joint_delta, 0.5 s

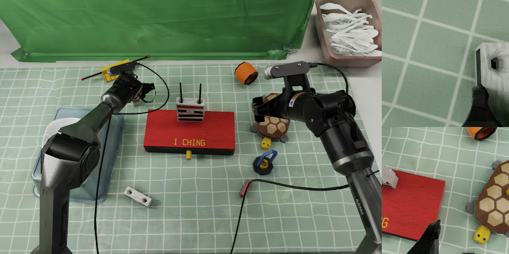R joints 12 81 -78 1 55 0, 369 -216 263, 56 13 -82, 22 -98 0, 98. L joints -17 134 -107 25 44 -53, 551 191 25, 48 16 -86, 32 -95 1, 24. Camera 6 -30 848, 45 2 -89, 2 -100 -2

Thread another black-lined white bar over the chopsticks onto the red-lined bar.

R528531473634520642501 L519373573424460529476
